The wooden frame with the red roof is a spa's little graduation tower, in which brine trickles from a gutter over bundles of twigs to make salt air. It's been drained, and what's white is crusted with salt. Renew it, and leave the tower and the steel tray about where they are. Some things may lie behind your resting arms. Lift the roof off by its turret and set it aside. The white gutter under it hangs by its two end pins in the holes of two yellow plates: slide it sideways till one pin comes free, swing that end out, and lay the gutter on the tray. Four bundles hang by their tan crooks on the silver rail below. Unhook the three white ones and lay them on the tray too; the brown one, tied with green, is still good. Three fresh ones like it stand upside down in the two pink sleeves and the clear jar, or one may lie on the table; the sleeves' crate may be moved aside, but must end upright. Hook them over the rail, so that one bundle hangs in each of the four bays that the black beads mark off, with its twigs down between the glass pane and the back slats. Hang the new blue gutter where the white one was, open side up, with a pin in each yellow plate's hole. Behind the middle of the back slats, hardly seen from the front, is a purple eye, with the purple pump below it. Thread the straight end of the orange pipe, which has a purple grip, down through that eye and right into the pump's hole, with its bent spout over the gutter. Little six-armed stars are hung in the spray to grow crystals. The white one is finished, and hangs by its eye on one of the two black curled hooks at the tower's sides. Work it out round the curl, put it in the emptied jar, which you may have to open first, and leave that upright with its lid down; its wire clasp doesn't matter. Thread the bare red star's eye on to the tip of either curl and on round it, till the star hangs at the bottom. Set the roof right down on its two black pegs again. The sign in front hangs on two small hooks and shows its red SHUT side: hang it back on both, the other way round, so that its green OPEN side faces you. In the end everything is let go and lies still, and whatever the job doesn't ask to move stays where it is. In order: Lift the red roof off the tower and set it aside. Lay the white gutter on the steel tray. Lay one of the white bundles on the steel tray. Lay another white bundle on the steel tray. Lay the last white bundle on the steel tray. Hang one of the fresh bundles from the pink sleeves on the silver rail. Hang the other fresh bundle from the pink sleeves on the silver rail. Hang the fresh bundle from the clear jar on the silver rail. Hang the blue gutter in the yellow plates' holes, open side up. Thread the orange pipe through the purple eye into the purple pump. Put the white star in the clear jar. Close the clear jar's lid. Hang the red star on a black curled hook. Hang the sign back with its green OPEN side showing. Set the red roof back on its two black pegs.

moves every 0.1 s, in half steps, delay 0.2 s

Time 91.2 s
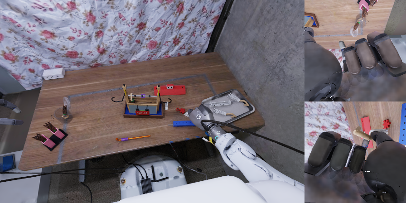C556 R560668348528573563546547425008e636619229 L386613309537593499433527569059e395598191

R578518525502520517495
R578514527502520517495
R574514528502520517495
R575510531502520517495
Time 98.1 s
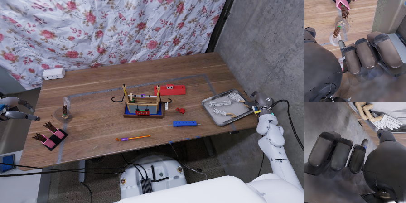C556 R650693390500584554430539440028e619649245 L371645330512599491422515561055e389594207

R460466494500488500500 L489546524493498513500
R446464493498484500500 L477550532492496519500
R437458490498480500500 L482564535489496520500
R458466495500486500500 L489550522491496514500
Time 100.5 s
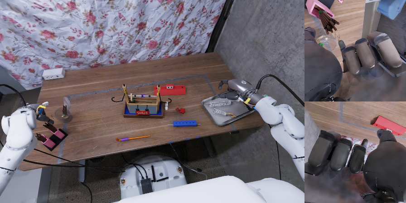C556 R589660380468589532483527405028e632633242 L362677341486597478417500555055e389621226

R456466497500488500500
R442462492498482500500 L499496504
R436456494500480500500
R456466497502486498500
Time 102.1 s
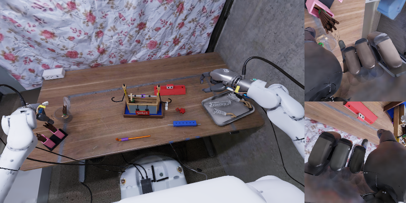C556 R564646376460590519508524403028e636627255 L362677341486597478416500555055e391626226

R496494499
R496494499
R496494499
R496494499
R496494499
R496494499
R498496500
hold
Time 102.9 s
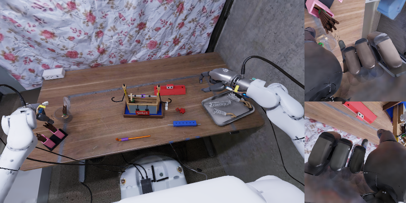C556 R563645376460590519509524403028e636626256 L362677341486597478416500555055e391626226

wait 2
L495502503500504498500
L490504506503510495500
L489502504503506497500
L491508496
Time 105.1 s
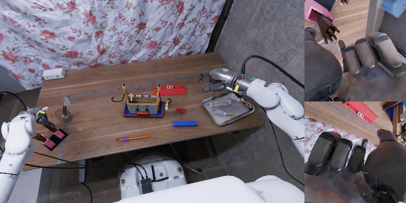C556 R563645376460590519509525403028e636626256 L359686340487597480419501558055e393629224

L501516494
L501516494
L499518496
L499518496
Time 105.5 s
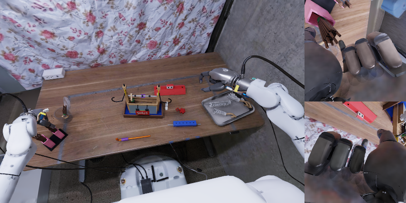C556 R563645376460590519509525403028e636626256 L359688340487597481419501558055e393630223

L501512496
L503508497
L503506497
L502504498
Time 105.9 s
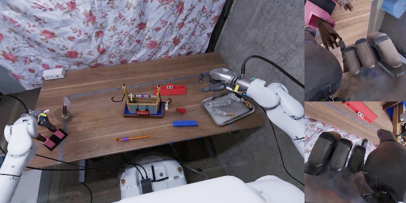C556 R563645376460590519509525403028e636626256 L359690340487597480419501558055e393630223

hold
hold
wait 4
L500500500500500500460
L500500500500500500460
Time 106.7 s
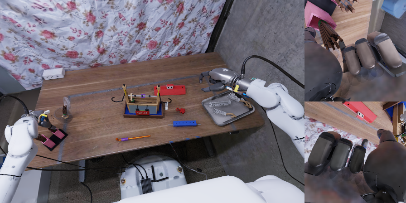C556 R563645376460590519509525403028e636626256 L359690339487597480419501558055e393631223

L500502500500500500476
L500500500500500500488
L500500498500500500488
L500500498500500500488
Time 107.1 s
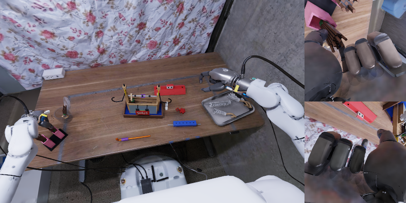C556 R563645376460590519509525403028e636626256 L359690339487597480419501558014e393631223

hold
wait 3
R489500494485500505500 L500482500
R478500487469500510500 L500462500
R478498489465502511500 L498438502
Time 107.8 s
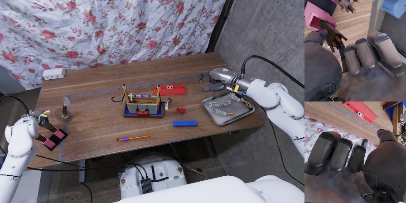C556 R561645375458590515509520402028e636625257 L359690339487597480419501558014e393630223

R479500491465504511500 L498428502
R479500491469504510500 L497422503
R481500492472504508500 L497420503
R487502495478502506500 L497432503
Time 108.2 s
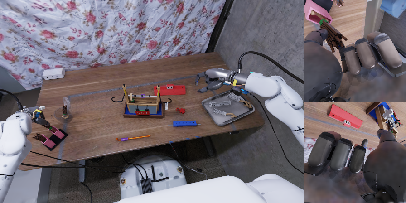C556 R556644372450586493507496400028e637621264 L359677339487597480419502558014e391626223

R489502496478502506500 L518440502499504496490
R485502493474504509500 L541444499496506489490
R489502496476504507500e494502527 L536446502498506491490
R489502496478502506500e492508527 L543456501498506489490
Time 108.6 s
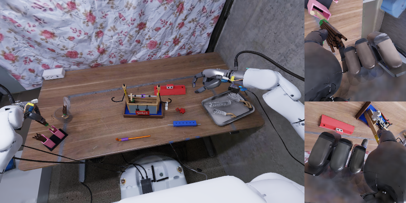C556 R552644369444580479506478403028e637618270 L363667338492597477420507559014e390622224

R484498497478502508500 L558466498496508483490
R484500497478504508500 L566468498496510483490
R494502501487504503500 L536476502500506492490
R493504496485502503500e492514519 L539476500498506489490
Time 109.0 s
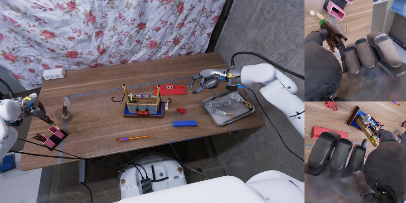C556 R549644368440573467506463407028e636617275 L375661337501597474424518563014e389619225

R487502493478502508500e489516524 L558476496496506483490e490470508
R482498496477502509500 L566470498496508483490e490464510
R492498500487502505500 L533478499497506493490
R492502498487502505500 L537482498496506491490
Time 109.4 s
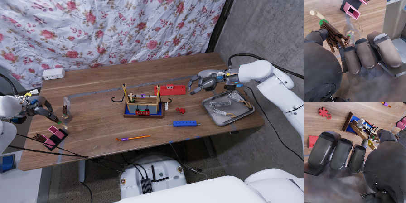C556 R546644366437565458507451413028e634618279 L386656336511595471430528566014e388617227

R487502493480504508500e487514522 L556478496493508484490
R487504493476504507500e486516526 L566472498494508482490
R488500497485502505500 L538480502498504491490e494474507
R490500500485502505500 L539480500498506489490e495470505
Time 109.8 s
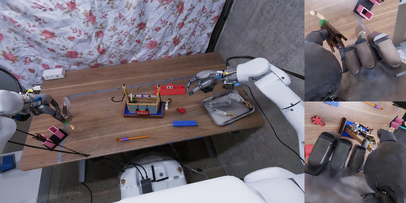C556 R544644364433556451508441420028e633618282 L396653335519592466437538567014e387613229

R487500495480502508500 L554478495495508485490
R485502493476502507500 L562476497494508482490
R490502498485502505500 L537482500498504491490
R490502498485502505500 L537482500498504491490
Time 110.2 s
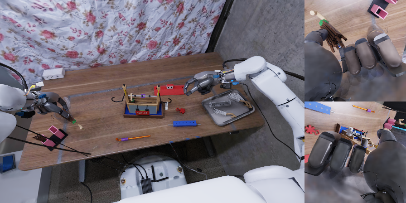C556 R541643362430546445511431429028e631619286 L408649334528588462445547569014e386609231

R487502493480504508500 L558476498495508485490
R483502492476504507500 L568474498494510482490
R490502498485502505500 L538482502496506489490
R490502498485502505500 L538482502496506489490e497482516
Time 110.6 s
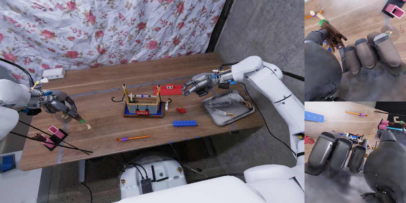C556 R539643361428535441513422438028e630619289 L418646333535584458453555569014e385607234

R487502493480502508500 L555476502495506485490e495482522
R483504492476502509500 L561474503495508485490
R490504498485502505500 L540482503498506489490
R489502496485502505500 L544482503497506487490
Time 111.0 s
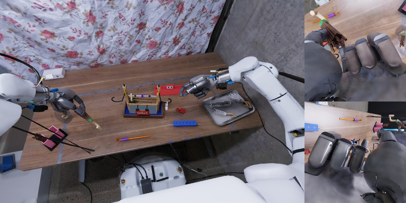C556 R536643359426524438516416449028e628620291 L428642333541578453462562569014e385606239

R485500493478502508500e495494513 L558476504494508482490
R483502492476502507500e495494515 L571472505494510480490e502502537
R494508501485504501500 L544480505499506487490e498488520
R492506498485502503500 L537482508498504489490
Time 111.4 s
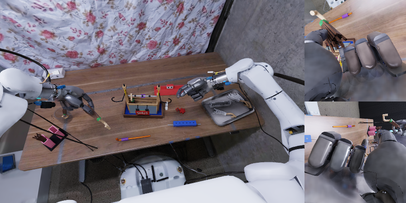C556 R533643357424511436520411460028e627621294 L440638333547570447474569568014e385607244

R487504493480502508500 L554478507495506485490
R481504492476504509500 L572474509494510480490
R489504496485502505500e499496506 L543482507497506487490e500488527
R491504496485502505500e498492508 L543482511497506487490e501482525
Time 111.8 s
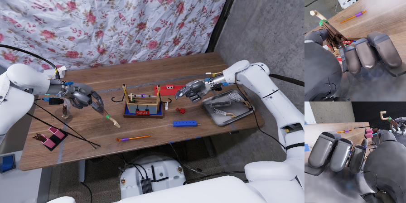C556 R530643356423500436524407472028e625622296 L450635334552564443484573567014e386608250

R491506496481504504500 L547480518495506485490
R485508493476504507500 L568474517494510480490
R490506498485502505500 L543482511497506487490
R490506498485502505500e496496509 L542480515497506487490e505484532
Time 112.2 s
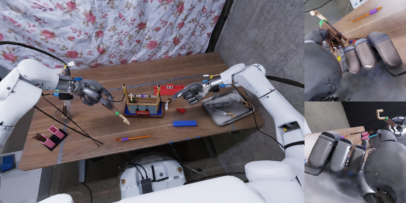C556 R528642354423488438528405484028e624622297 L461632337556555438495576564014e387609257

R485502493478502506500e496496509 L552478524494508482490e509482543
R485510493476502505500 L559478531494508482490
R492508498485502503500 L539484521496506489490
R491506496485502505500 L534484530496506489490
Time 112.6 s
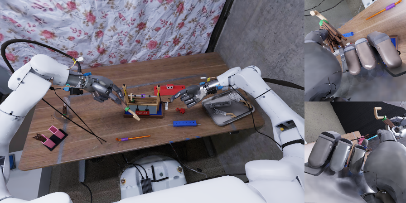C556 R525642353423476441532405496028e623623298 L471628340558546433508579561014e390609266

R487502493478502508500 L539480545495506487490e523488554
R483506492474504507500e495502505 L550478554496508483490e529484564
R489508496485502503500e503490505 L527486536498504491490
R489514494481502502500 L509494514
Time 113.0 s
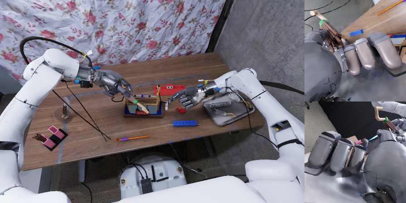C556 R522641351424463446538408509028e621625299 L479624348559538429518579558014e394609274

R482508490469504510500 L500496502
R474508486463504512500 Le493480496
R475514484461504510500e490516500 Le491476496
R475510484461504510500e496508499 L495500503
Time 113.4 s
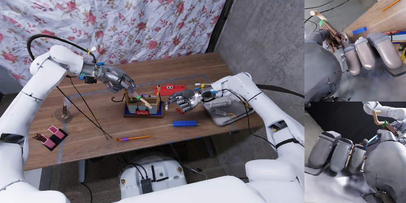C556 R518641349426450455544413525028e620627300 L481624349560536428520580557014e395608278

R477520485463504508500
R477516485463502508500
R473516482461502510500
R473516482461504510500e500508492 Le493480496
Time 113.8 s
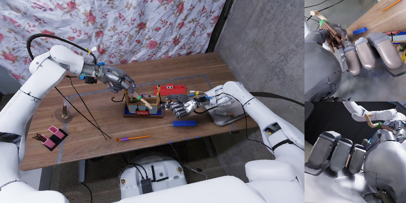C556 R513640346431433472552427545028e618631299 L480624349559537428519580557014e394605277

R474518480463504510500e506500493 Le493478496
R485528483479500502500 L496504501
R485518483481498502500
R484506488476502505500
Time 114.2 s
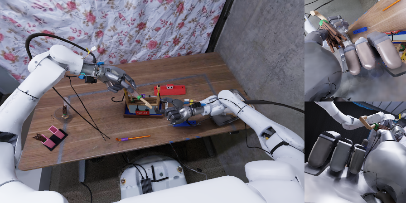C556 R508641343436424490558444559028e617633297 L480624349559537429519580557014e393603277

R483512486476502505500e505498497
R489518485485500501500e505490503
R491514486487498501500 Le496484499
R490504492485500505500 Le497482497
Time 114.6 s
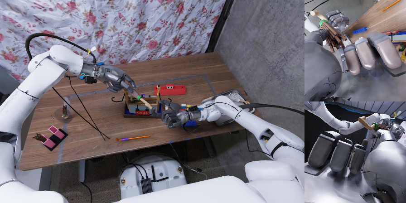C556 R506642341439421502561455565028e617634297 L480624349559537429519580557014e393602277

R486506489483500504500
R485510486483500504500
R488512487487500501500
R494512490e503492503
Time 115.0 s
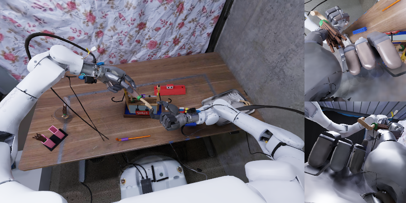C556 R504640341443419511563465569029e618634297 L480624349559537429519580557014e393601277

R499508496e505490505
R500506498
hold
R498504498
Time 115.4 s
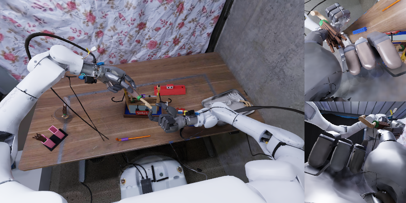C556 R503641340443419513563467570029e619633296 L480624349559537429519580557014e393601277

R498504498
R500504498
R500504498
R500504500
R500504498
R500504498
R500504500
R500504500
R500504500
R498504498
R500504498
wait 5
R476478497493506496500
R454454494486512491500
R452450486491504492500
R460458487
R478474499
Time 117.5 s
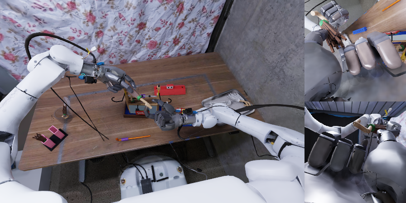C556 R497635340440423522566469569029e621630296 L480624349559537429519580557014e393601277

R492486500
hold
hold
hold
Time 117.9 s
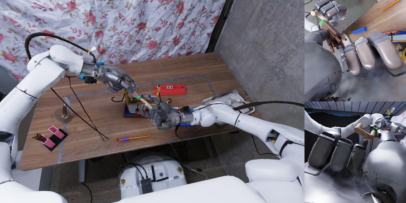C556 R494632340440423521565468569029e621629296 L480624349559537429519580557014e393601277

R498500500500500500470
R498500500500500500470
hold
hold
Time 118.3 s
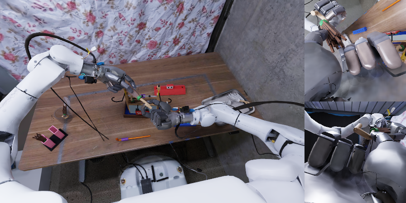C556 R494631340440423521565468569007e621629296 L480624349559537429519580557014e393601277

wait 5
L502500500500500500514
L502500500500500500507
L500500500500500500505
hold
hold
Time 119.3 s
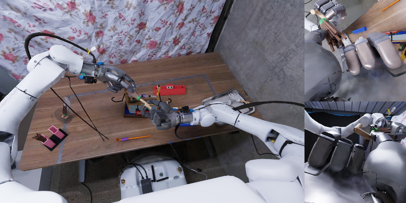C556 R494632340440423521565468569007e621629296 L480624349560537429519580557019e393601277

hold
L500500500500500500518
L500500500500500500518
L500500500500500500509
hold
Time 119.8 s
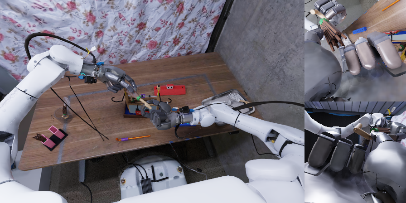C556 R494632340440423521565468569007e621629296 L480624349560537429519580557034e393601277

hold
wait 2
L484490519500500500506
L472482535500500500506
L476482534
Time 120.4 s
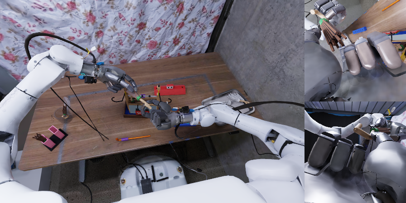C556 R494632340440423521565468569007e621629296 L479623350559537428519580557038e393600277

L480484526
L480486524
L482488525e505474513
L486490519e504472511
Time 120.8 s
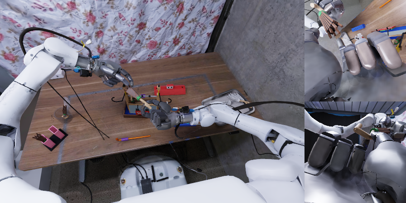C556 R494632340440423521565468569007e621629296 L474620356560537429519580557040e395598281

L484494517
L487494514
L492494510
L492496510
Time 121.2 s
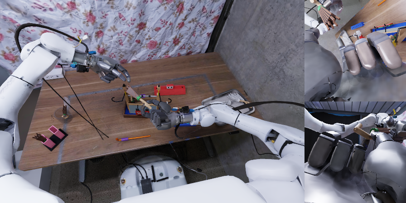C556 R494632340440423521565468569007e621629296 L471618360560537429519579558040e396595283

L491496512e503478507
L494496509e503476505
L494500507
L495500503
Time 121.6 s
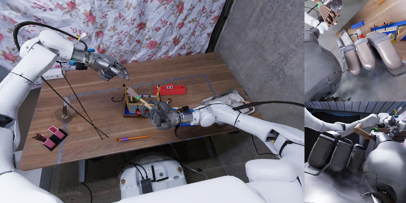C556 R494632340440423521565468569007e621629296 L470617361559537429520579557040e397593284

hold
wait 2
L479510493513496507500
L456522486526492512500
L445528482532490515500
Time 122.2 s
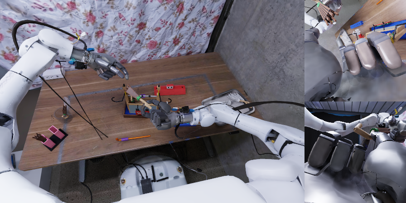C556 R494632340440423521565468569007e621629296 L468618362560541431517578561040e395592281

L447530478530490515500
L450528477530492513500
L448530476530492515500
L448532476530490515500
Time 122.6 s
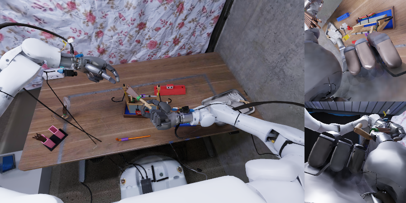C556 R494632340440423521565468569007e621629296 L457623359559561447505562578040e387591266

L450530477530490515500
L450532475530492515500
L450532475530492515500
L448534476530490515500
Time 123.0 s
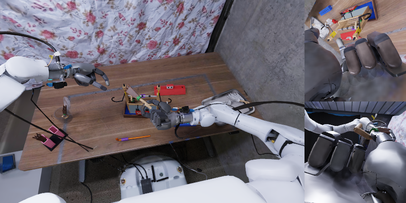C556 R494632340440423521565468569007e621629296 L446628356555577468493542590040e383592250

L442538475535488516500e513564401
L429544470543486519500e519590383
L414546463548484523500e528634369
L401546456554480524500e539660355
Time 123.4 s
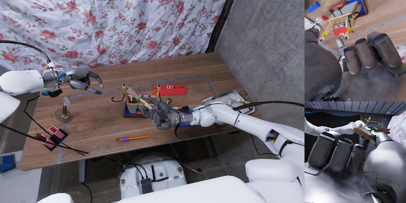C556 R494632340440423521565468569007e621629296 L441632355551583479489531594040e384599240

L380546451560474525500e551668339
L360546447558470523500e559652333
L370538449541470517500e549606357
L386536451528474514500e544570383
